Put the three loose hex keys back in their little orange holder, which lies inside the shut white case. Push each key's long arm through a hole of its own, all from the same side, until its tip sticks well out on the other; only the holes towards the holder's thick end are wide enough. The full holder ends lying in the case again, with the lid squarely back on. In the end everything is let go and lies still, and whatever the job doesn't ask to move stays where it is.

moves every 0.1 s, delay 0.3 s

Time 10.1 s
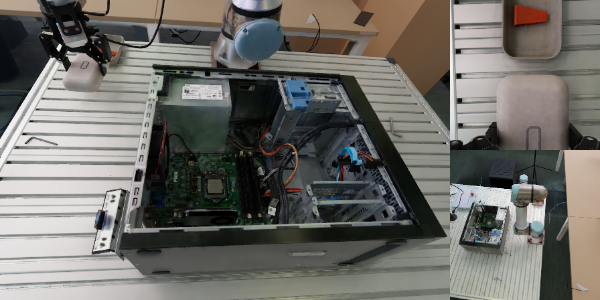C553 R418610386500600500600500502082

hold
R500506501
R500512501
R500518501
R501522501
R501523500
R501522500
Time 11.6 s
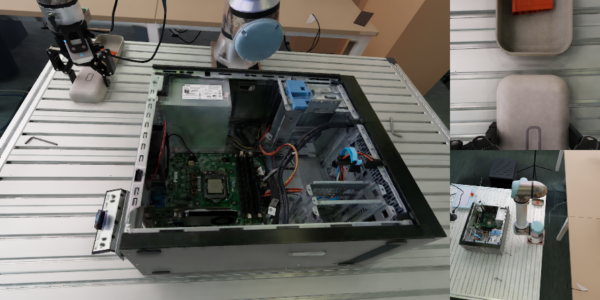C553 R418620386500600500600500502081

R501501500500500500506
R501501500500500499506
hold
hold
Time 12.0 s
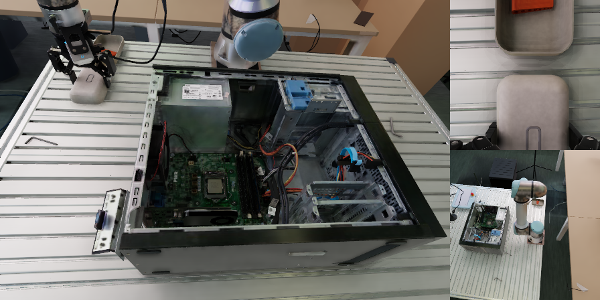C553 R418620386500600500600500502085

hold
hold
hold
hold
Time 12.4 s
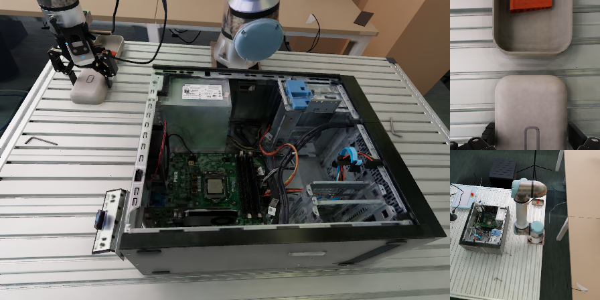C553 R419621386501600500600499502087

hold
R499478500
R500458500
R500458500
R500466500
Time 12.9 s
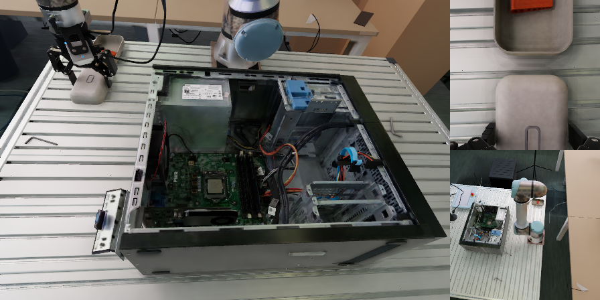C553 R419620386501600500600499502087

R500479500
R500489500
R500494500
R500498500
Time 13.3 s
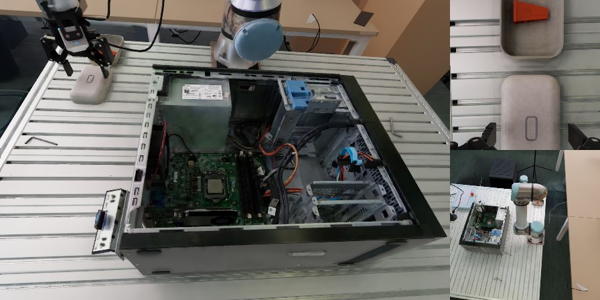C553 R419612386501600500600499502087

hold
hold
hold
hold
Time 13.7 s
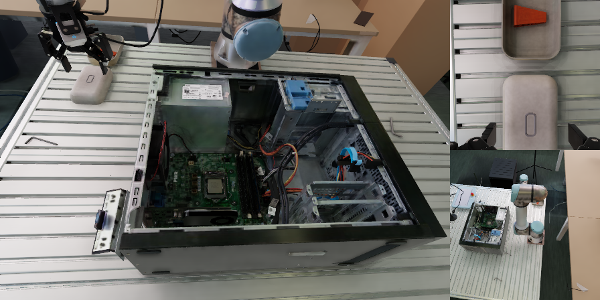C553 R419610386501600500600499502087

hold
R501502500
R501502500
hold
hold
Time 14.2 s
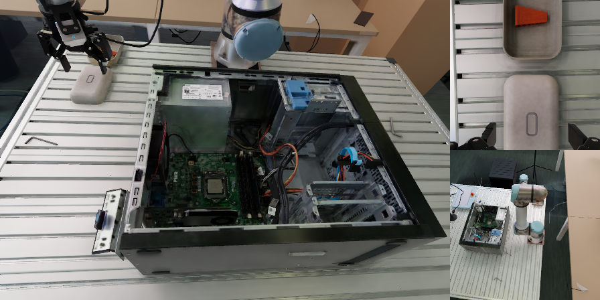C553 R418610386500600500600500502087

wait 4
R500499502500498501500
R499499505500495501500
R498499508500492501500
R497499512500488501500
R497500515500484500500
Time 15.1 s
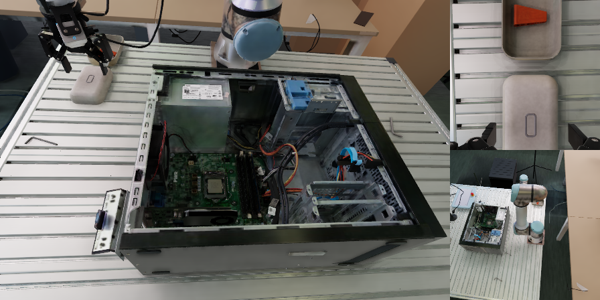C553 R419610386501600500600499503087

R497500518500481500500
R496500521500478500500
R496500523500475500500
R496500526500473500500
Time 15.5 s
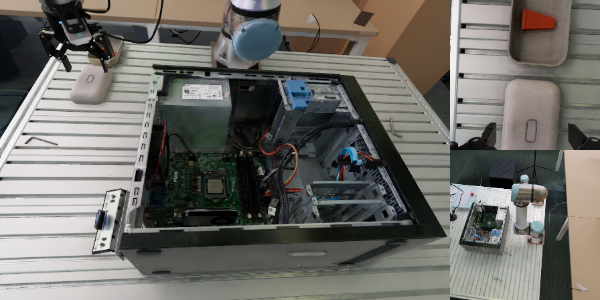C553 R418610389501600500599500512087

R497500528500470501500
R497500529500468501500
R498500531499467501500
R498500532499465500500
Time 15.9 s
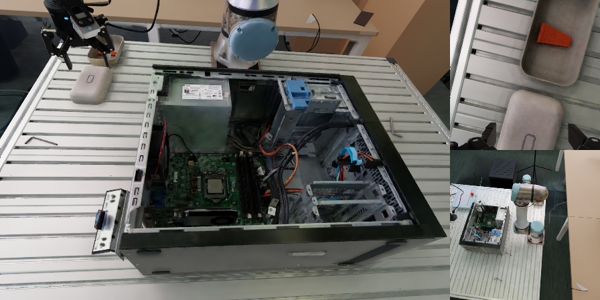C553 R417610394501600500595499532087

R498501532499465500500
R499501532500464500500
R500501533500464501500
R500501533500464501500
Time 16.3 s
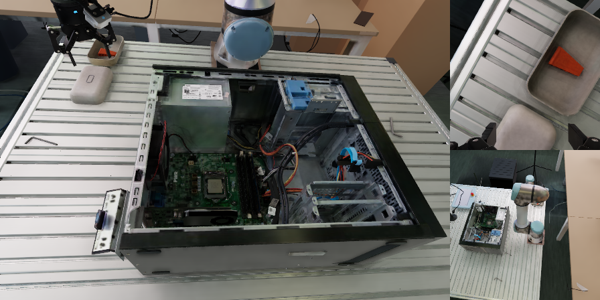C553 R417611401501600500583500556087

R501500533500464501500
R501500532500465501500
R502500530500466501500
R502501529500467500500
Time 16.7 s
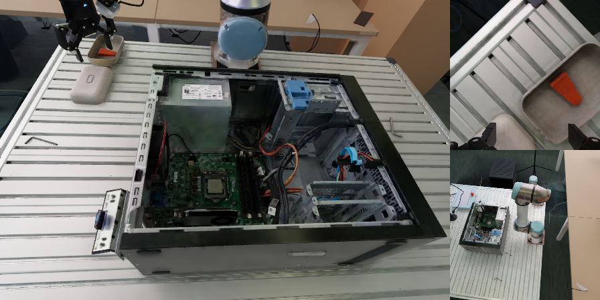C553 R417611409501600500562500578087

R503501527500469500500
R503501525500471500500
R503500523500473501500
R502500521500476501500
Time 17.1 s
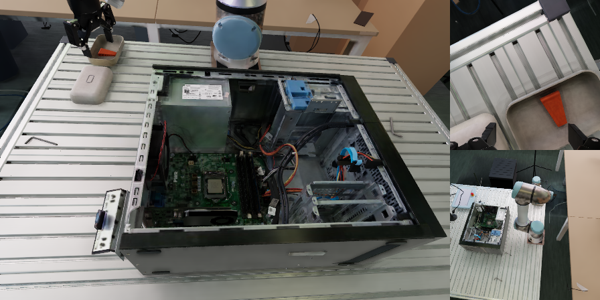C553 R417611416501600500537500593087

R502500518500479501500
R502500516500482501500
R502500512500486500500
R501500509500490500500
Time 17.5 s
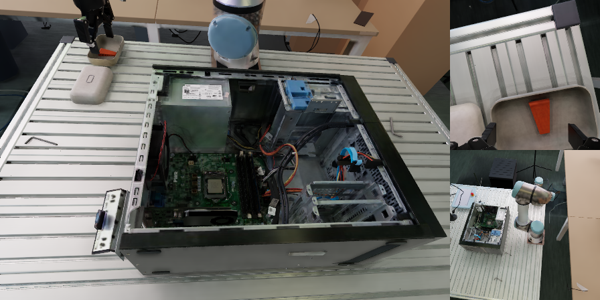C553 R418612422501600500515500599087

R500500506500493500500
R500500503500496500500
hold
hold
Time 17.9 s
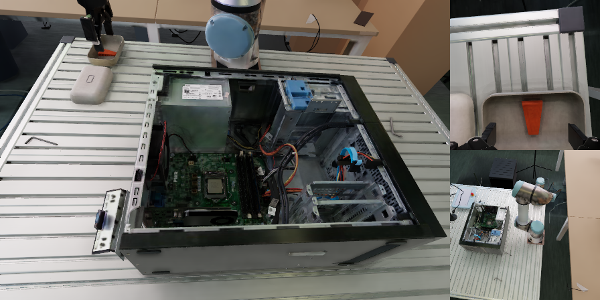C553 R419612425500600500502500600087

hold
hold
R500505501500500500460
R500511500500500500460
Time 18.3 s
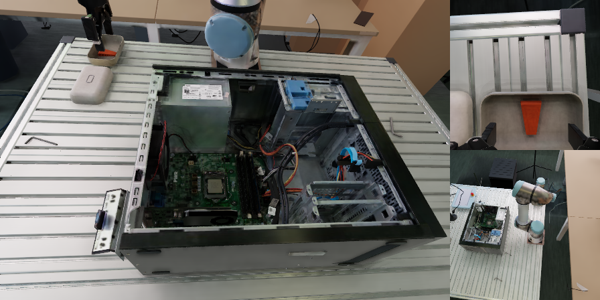C553 R419612425500600500500500600087

R500511500500500500460
R500515500
R500516500500500500460
R500514500500500500474
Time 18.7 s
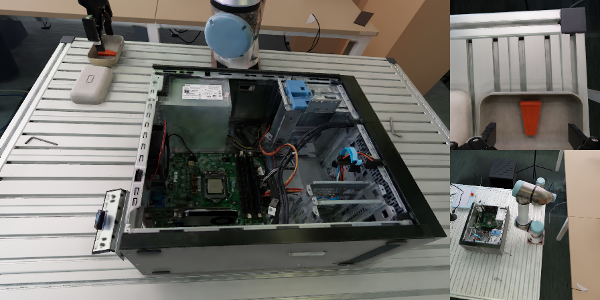C553 R419613426500600500499500600083

R500512500500500500488
R500509500500500500489
R500507500500500500494
R500505500
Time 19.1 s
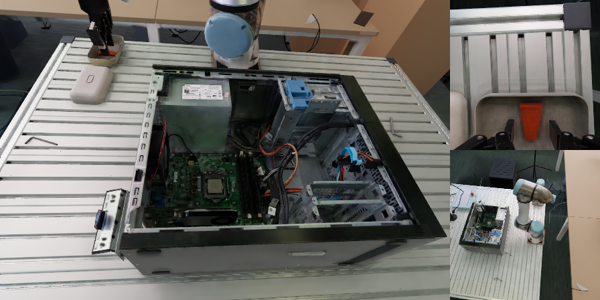C553 R419616426500600500499500600045

R500503500
hold
R500501500500501500472
R500501500500501500472
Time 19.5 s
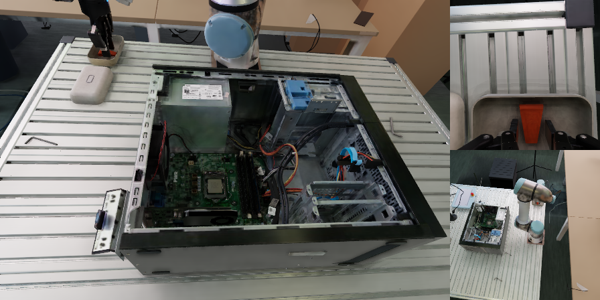C553 R419618426500600500499500600037

R500500500500501500472
hold
R500500500500500500481
R500500500500500500486
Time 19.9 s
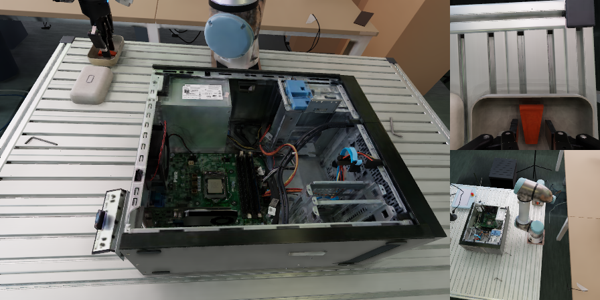C553 R419618426500600500499500600032

R500500500500500500486
R500500500500500500486
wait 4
R500481500
R500463500
R499463500
R498470500
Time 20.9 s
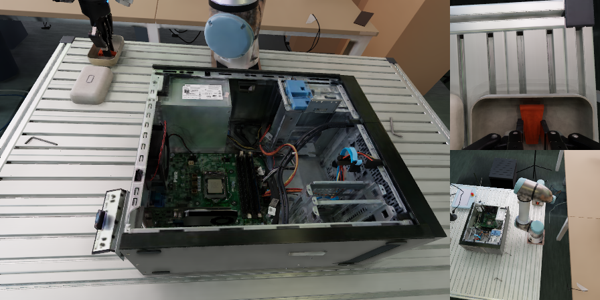C553 R419618426500600500500500600023

R499481500
R499489500
R499494500
R499496500
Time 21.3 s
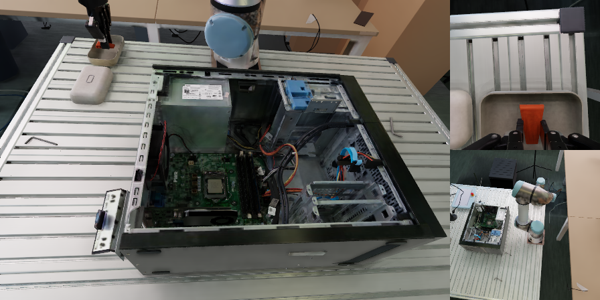C553 R419611426501600500500500600023

R499498500
hold
hold
hold
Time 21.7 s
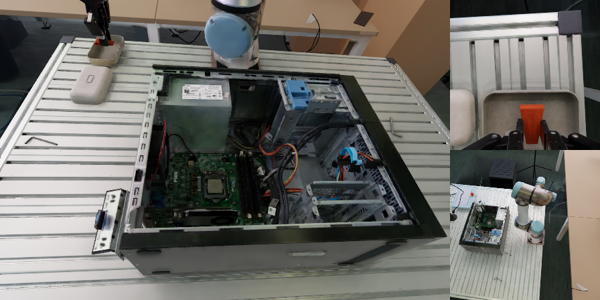C553 R419609426501600500500500600023

hold
R516499499500499500490
R551499497500497500490
R586502494500496500490
R594506492500496500490
R576507493500497500490
R551507495
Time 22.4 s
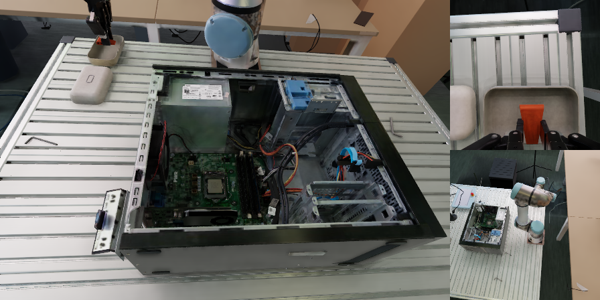C553 R423608425500600500499500600023

R528505497
R515504498
R507502499
R504502499
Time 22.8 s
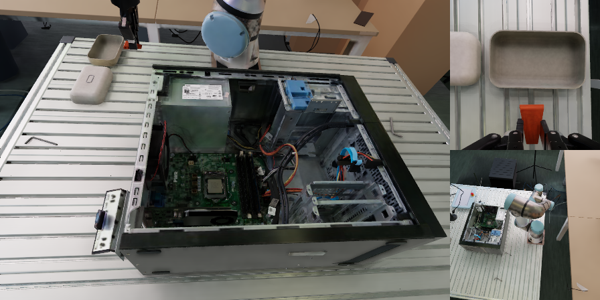C553 R441609424500600500496500600023

R502501500
hold
hold
hold
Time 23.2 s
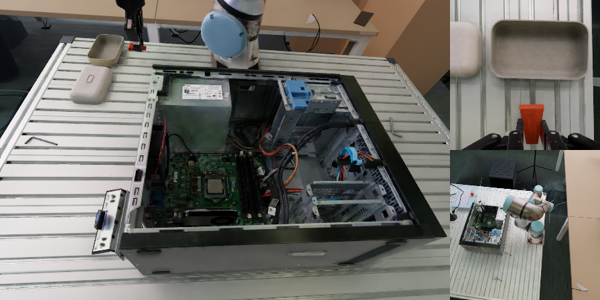C553 R444610424500600500496500600023

hold
R499506500
R499512500
R499517500
R500521500
R500521500
R500520500
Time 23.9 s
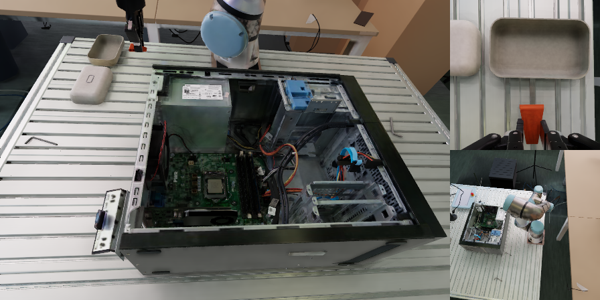C553 R444611424500600500496500600023

R500516500
R500512500
R500508499
R500506499
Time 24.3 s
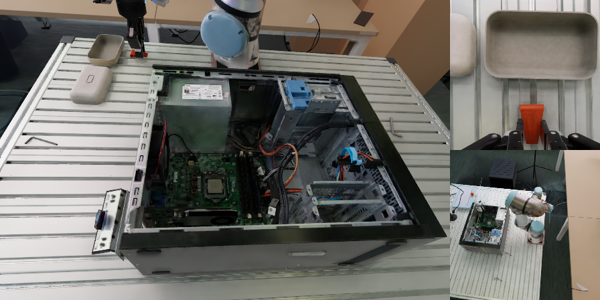C553 R444616424500600500496500600023

R500504499500500500514
R501502500500500500510
R501501500500500500510
R501500500500500500510
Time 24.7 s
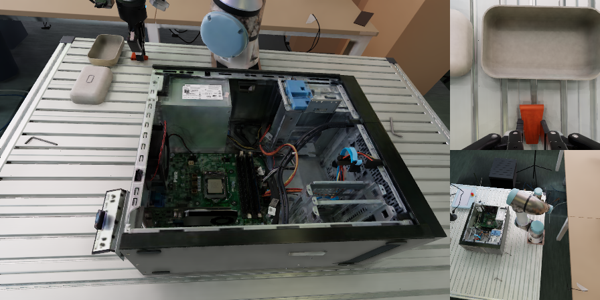C553 R444618424500600500496500600023

R500500500500500500510
hold
hold
hold
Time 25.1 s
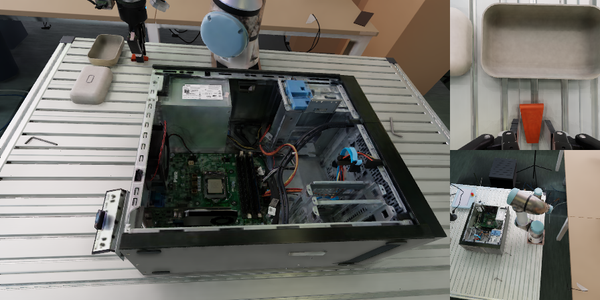C553 R444619424500600500496500600034

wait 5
R500491500
R500482500
R500470500500492500484
R500461500500484500484
R500467500500484500484
R500476500500487500490
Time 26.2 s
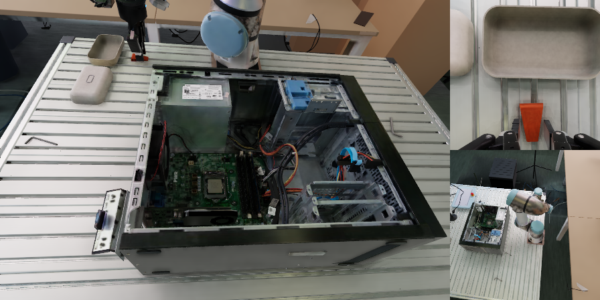C553 R444617424500600500496500600033

R501486500500492500492
R501493500500496500500
R501497500
hold
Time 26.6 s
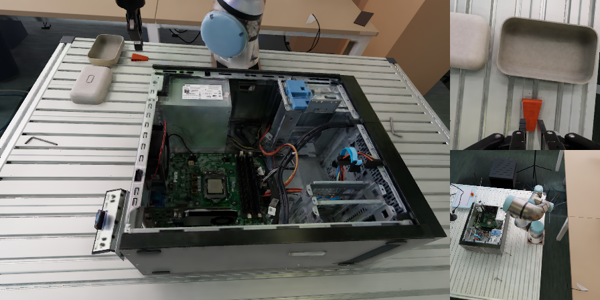C553 R444609424500600500484500599017

hold
hold
hold
hold
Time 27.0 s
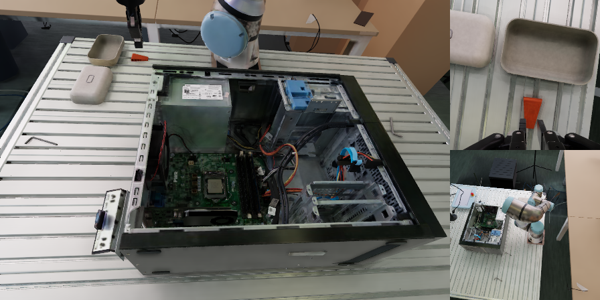C553 R444608424500600500481500598017

R499501499
R496500498500497500500
R493498496500492500500
R487495493500485500500
R481493490500478500500
R475491486500472500500
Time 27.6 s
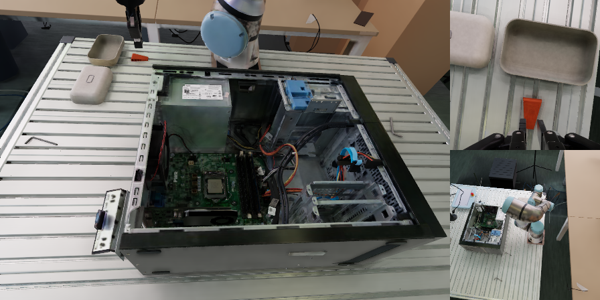C553 R444608424500600500481500598017

R470490482500466500500
R466489478500461500500
R461489473500456500500
R458489468500451500500
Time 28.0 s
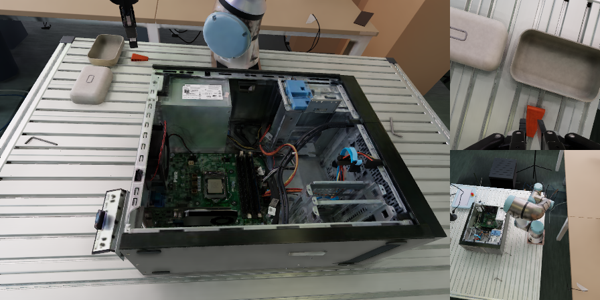C553 R440606422500600500466500594017

R455490463500447499500
R453491457500444499500
R452493451500441499500
R452494445500439500500
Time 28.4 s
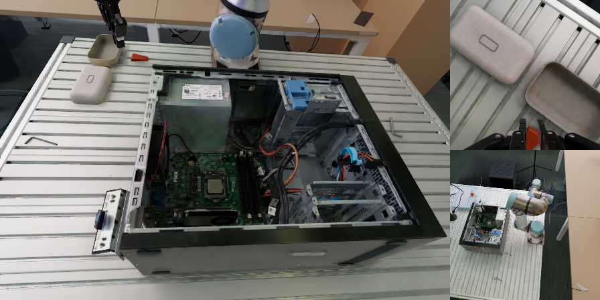C553 R431604416500600500436500577017

R452497440500438500500
R454499435500437500500
R456501430500436500500
R459504426500436500500
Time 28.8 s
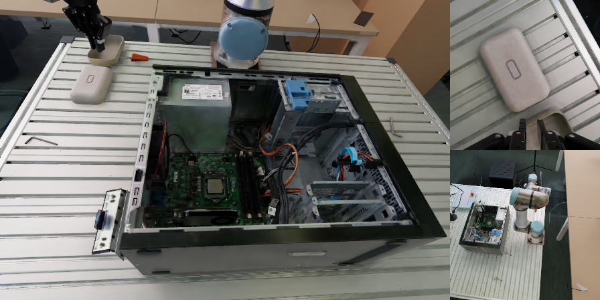C553 R419602405501600500407500538017

R463506423500437500500
R467508421500438500500
R472510420500440500500
R477512420500442500500
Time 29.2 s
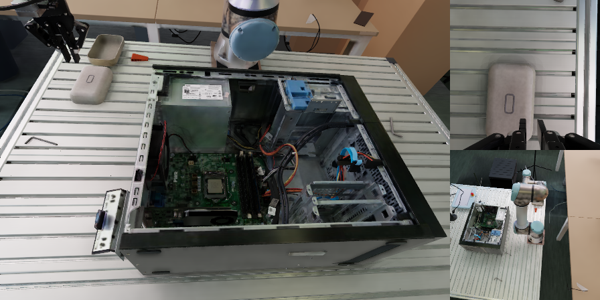C553 R408602389500600500401500486017

R481513422500445500500
R485513425500449500500
R489513430500453500500
R493513436500458500500
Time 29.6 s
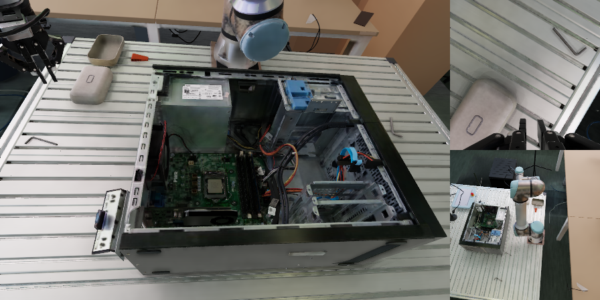C553 R401605370500600500420500440017

R496512443500463500500
R498511452500469499500
R499509461500475499500
R500506472500482499500
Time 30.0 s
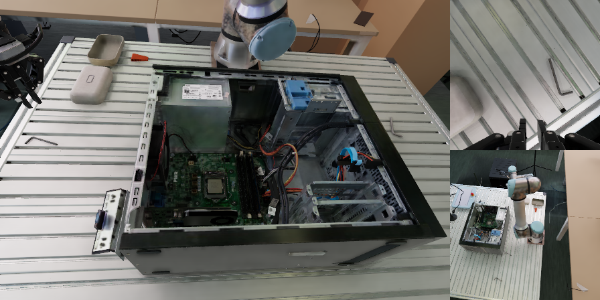C553 R398608353500600500450500413017

R500504482500488500500
R500502489500493500500
R500500494500496500500
R500500497
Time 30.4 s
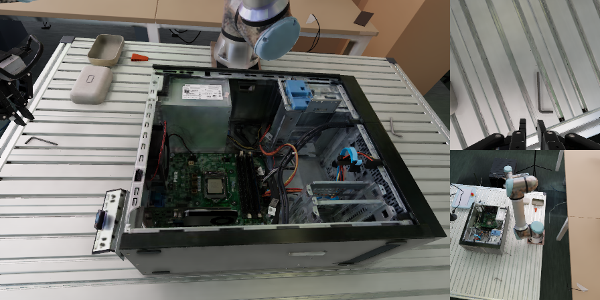C553 R398610343500600500470500405017

hold
hold
hold
hold
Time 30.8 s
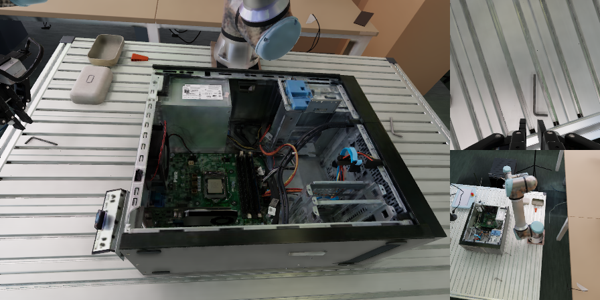C553 R398611341500600500474500403017

hold
hold
R502503499
R504505498
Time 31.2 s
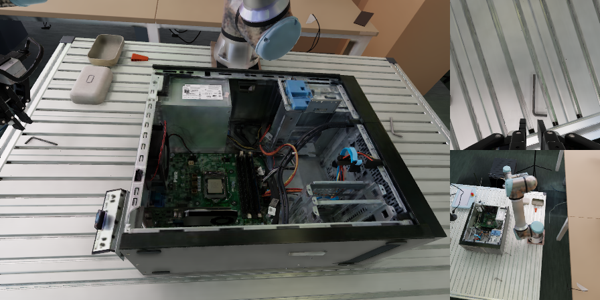C553 R398611341500600500475500403017

R506508497
R508510496
R508511497500501500500
R508510497
R507509497
R507509497
R506508498
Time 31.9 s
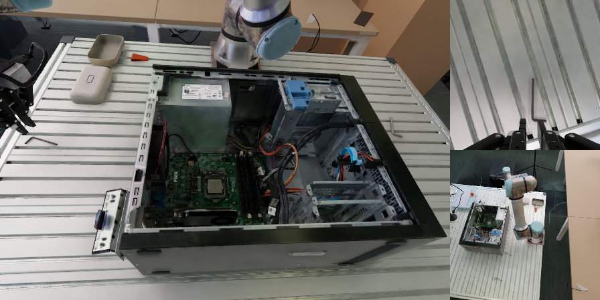C553 R399613340500600500475500403017

R506508498
R505507498
R505506498500501500500
R504506499
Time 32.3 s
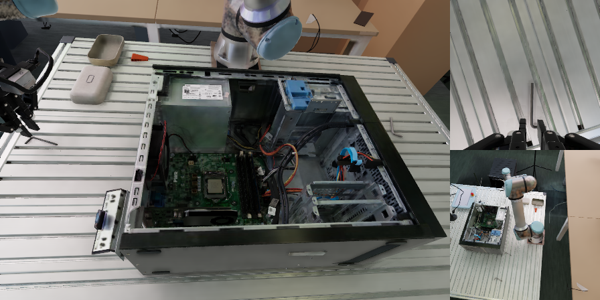C553 R401615339500600500474500403017

R504505499
R504505499
R503504499
R503504500
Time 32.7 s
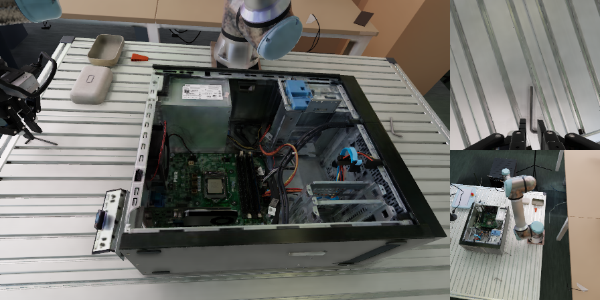C553 R402616338500600500474500403017

R502504500
R502505500
R501505500
R501505500
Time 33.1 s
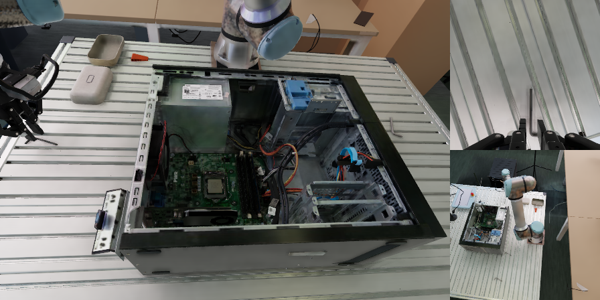C553 R402617338500600500474500404017

R501505501
R501505501
R501506501
R501505501
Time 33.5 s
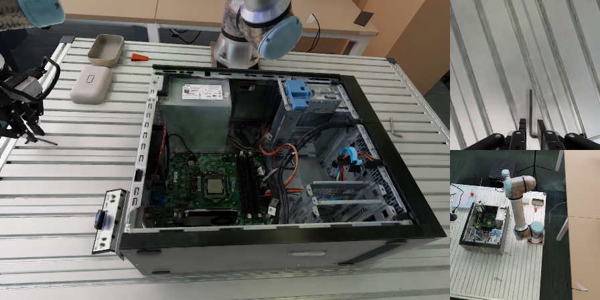C553 R402618338500600500474500404017

R501504501
R501503501
R501502501
R500501500
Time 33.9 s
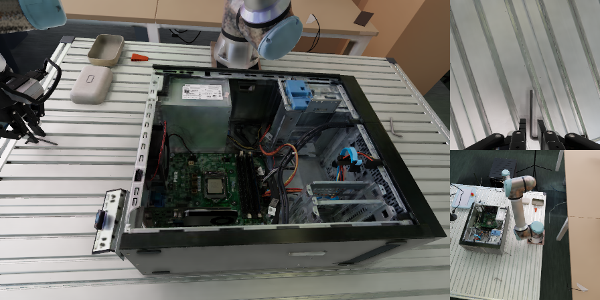C553 R402618338500600500474500404017

hold
hold
hold
hold
